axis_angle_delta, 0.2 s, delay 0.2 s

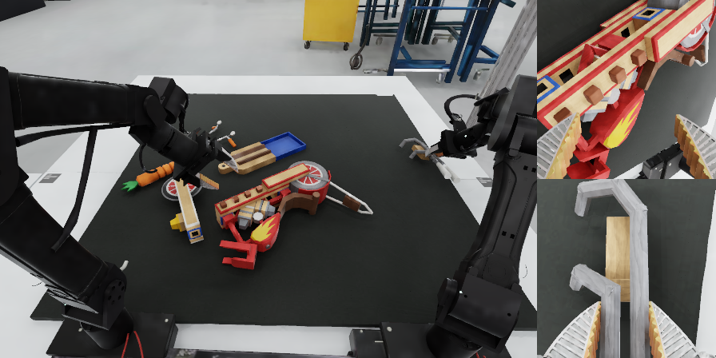R 525 -460 52, 51 32 -80, 18 -95 -27, 27. L 282 125 160, 18 -64 -75, 14 -74 66, 60. Camera -195 -3 566, 75 4 -66, 4 -100 -1

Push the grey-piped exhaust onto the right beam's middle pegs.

right position: -6.8 5.7 10.6; rotation: -0.17 -0.26 0.95 10.6; gripper: 0.0
left position: 0.0 0.0 0.0
